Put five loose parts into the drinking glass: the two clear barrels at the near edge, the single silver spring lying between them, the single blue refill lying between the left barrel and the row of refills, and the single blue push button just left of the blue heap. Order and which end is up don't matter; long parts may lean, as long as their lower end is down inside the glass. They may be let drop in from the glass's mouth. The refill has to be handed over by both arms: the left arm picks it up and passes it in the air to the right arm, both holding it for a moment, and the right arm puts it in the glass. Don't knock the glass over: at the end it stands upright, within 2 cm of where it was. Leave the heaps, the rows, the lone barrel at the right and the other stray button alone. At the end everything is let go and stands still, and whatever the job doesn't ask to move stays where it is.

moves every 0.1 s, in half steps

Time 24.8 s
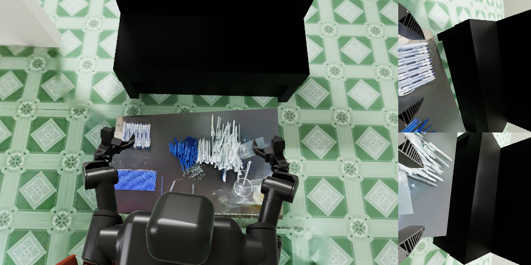C572 R583816345483557581598500521094e565780216 L417820354527560576594499467095e422782226

R502500484498484496460 L518512496498512502473
R506500467495470495460 L537524489498524502473
R517504456495466491460 L552536483496530502476
R516506452495466491460e584464465 L558542481496530502488e443484497
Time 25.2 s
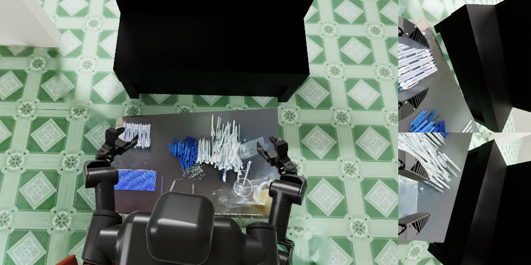C572 R584815338469559575591496540054e575777213 L425825352538561570588500452069e417781226

R514508450493464491467e583460468 L562542482497530504500e442482501
R514508448493464491477 L558546479495530507500
R514506450495464493488 L564544478496532502500
R516506450495466491500 L560540482496532502500
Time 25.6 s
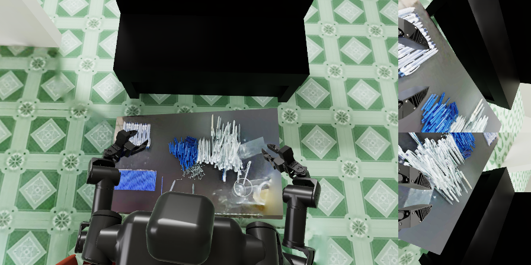C572 R586816328455564562577493563027e588770208 L437833348550563559576501435068e410778228

R518506451493466491500 L558540483497530504500
R514504450493464493500 L561538484497530504500
R518504451495466493500 L560540482497530504500
R516506452495466493500 L559538485499530504500
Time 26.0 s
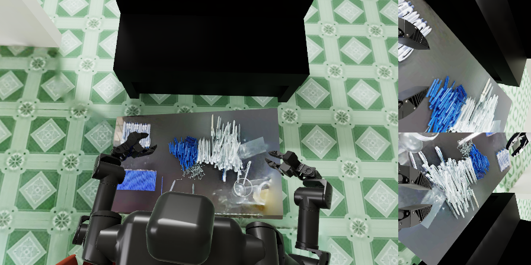C572 R588816320445568548560492580026e597764208 L448840345558566548562502422068e408778232

R516504452495466491500 L558540483497530504500
R514504452495464491500 L554544483497530504500
R512506450493464493500 L549540486496530502500
R514506452493466493500 L543538487497530504500
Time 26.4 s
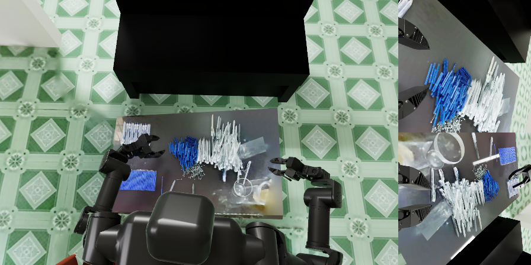C572 R590816309439573530537492593026e603758209 L459848342566568533544501410068e408778240

R514502454495466493500 L531532492499530504500
R512502454495464493500 L527526493499530504500
R509502473495480495500 L510516499499518504500
R507502479498482496500 L508508499498516502500
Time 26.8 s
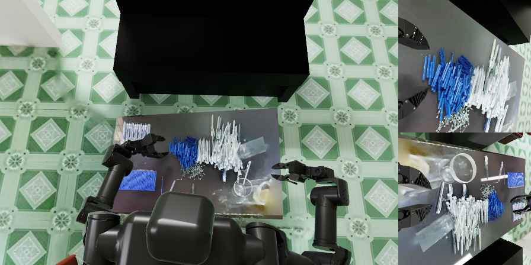C572 R592817301438577513514494599026e608753212 L465853340569570519526501403068e409776250

R507502473498478496500 L507510495498518502500
R509500473497478494500e526468513 L506510499498518502500
R504500485498488496500e523470509 L502506500498510502500
R504502485496486497500
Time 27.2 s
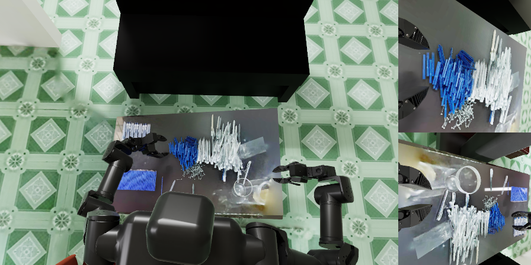C572 R594817296439579504501496600026e612749214 L466854340570571512517500402068e410775255

R502504482496482497500
R504500487498482496500
R504502487498484496500e518474518
R504502487497478494500e522470528
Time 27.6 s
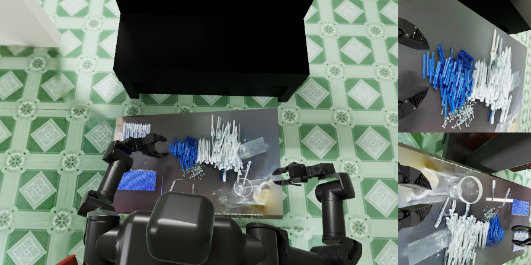C572 R594817293441581494488498599026e614746218 L466854340570571512517500401068e410775255

R508500483495472493500
R503502490498478496500
R502502498500492498500
Re509486507
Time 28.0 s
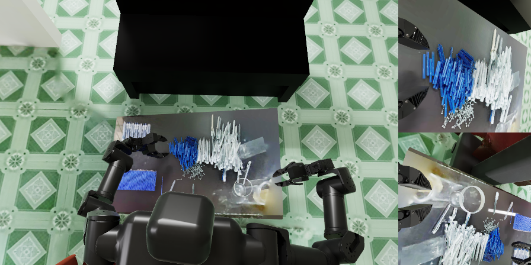C572 R595817292444582487476500597026e615745222 L466854340570571512517500401068e410775255

Re509486505
hold
hold
hold
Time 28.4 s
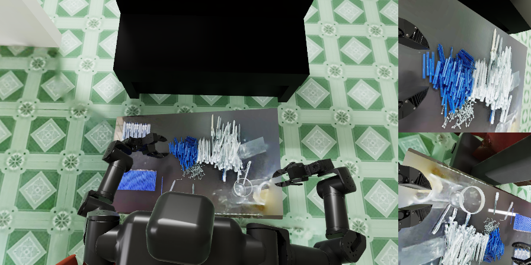C572 R595817291444582486476500597026e616743222 L466854340570571512517500401068e410775255

hold
hold
hold
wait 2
L508516503
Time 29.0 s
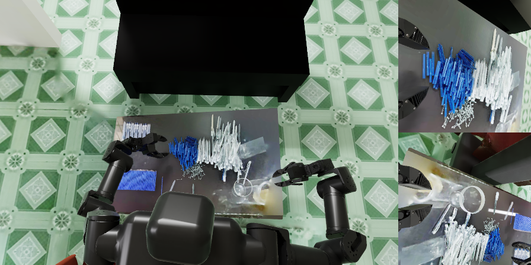C572 R595817291444582487476500597026e616743222 L466855340569571512517500401068e410775256

L517532508
L523538507
L521536505
L513530504
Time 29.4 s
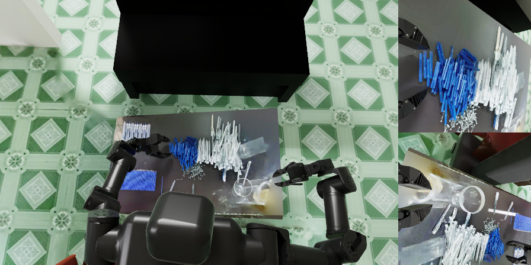C572 R595817291444582487476500597026e616743222 L469862341569571512517500401068e415775260

L506524501
L502512502500498500477
L502504500500498500477
L504500500500500500481
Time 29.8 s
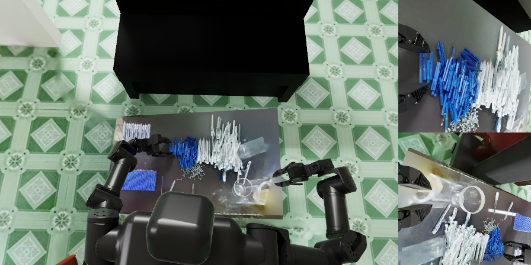C572 R595817291444582487476500597026e616743222 L469863341569571512517500401055e417775262

L502502500500500500490
L502502500500500500490
L502502498500500498490
L502490498
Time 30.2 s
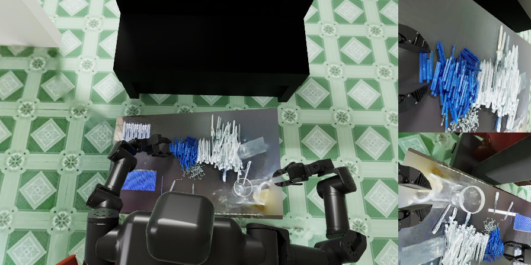C572 R595817291444582487476500597026e616743222 L470863341570571512517500401055e416775262

L500476500
L498456502
L496444502
L498462502
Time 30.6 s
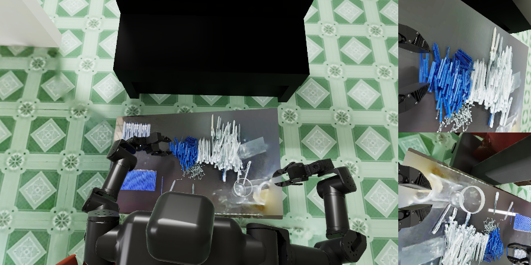C572 R595817291444582487476500597026e616743222 L470857341569571512517499401055e413776258

L500486500
L498498498
hold
L496498502
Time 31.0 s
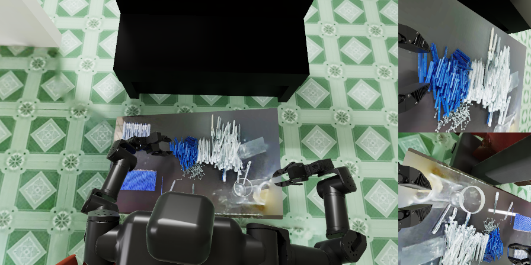C572 R595817291444582487476500597026e616743222 L470855341570571512517500401055e413776257

L496498502
hold
hold
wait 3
L501494478500502500490
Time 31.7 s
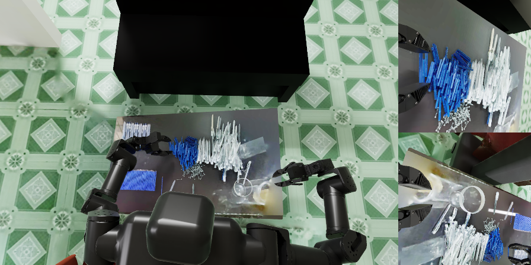C572 R595817291444582487476500597026e616743222 L470854341570571512517500401055e412776256

L505488455500504500490
L508486435500506500490
L511484428500508500490
L511484424500508500490
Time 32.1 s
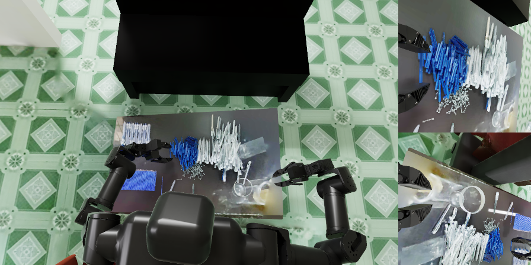C572 R595817291444582487476500597026e616743222 L472851329570570509513500401055e407776246

L511484424498506498490
L511484424498506498490
L509482426500506500490
L513482426500506500490
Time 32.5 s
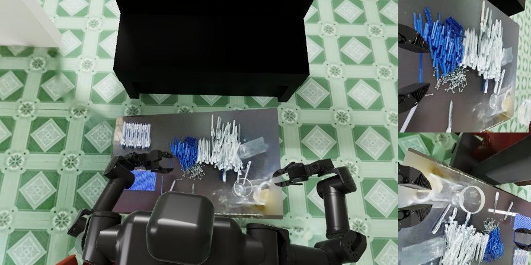C572 R595817291444582487476500597026e616743222 L474847315571570506508500400055e403776235

L517482427500506500490
L524480431500508500490
L530478436500508500490
L541478442500506500490
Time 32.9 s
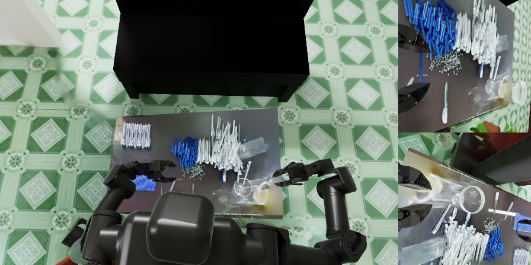C572 R595817291444582487476500597026e616743222 L478842303571570503503500400055e400774226

L549478443498506498490
L559478452498508498490
L566478460500508498490
L571476469500508498490
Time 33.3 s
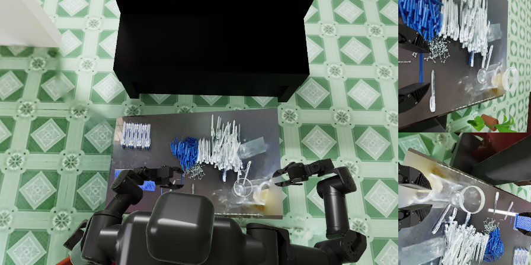C572 R595817291444582487476500597026e616743222 L489838294572570499499500400055e403775223

L572478477500506498490
L575476485500506498490
L577476486500508498490
L577476490502508498490
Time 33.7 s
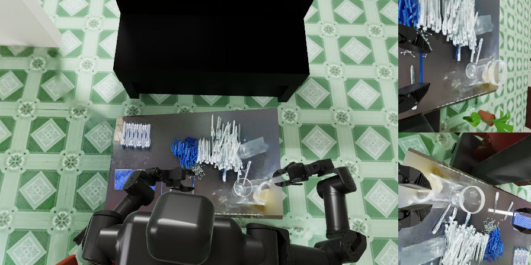C572 R595817291444582487476500597026e616743222 L503834291572569495494499400055e409778225

L575478491502508498490
L575478489500508498490
L575478491500506498490
L573478491500506498490
